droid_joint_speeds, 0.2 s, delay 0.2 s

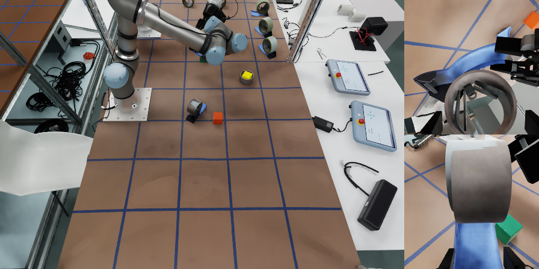R joints 84 -72 98 -79 -59 207, 451 -145 174, -47 58 -67, 73 68 9, 54. L joints -103 -107 -98 -88 37 -27, 418 -84 244, -41 -73 -55, 56 -68 48, 88. Camera 430 -1154 989, -1 50 -86, 100 0 -1

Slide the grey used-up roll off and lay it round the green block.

[0.00, 0.00, 0.00, 0.00, 0.00, 0.00, 0.84, -0.05, -0.02, -0.04, 0.12, -0.02, -0.08, 0.00]
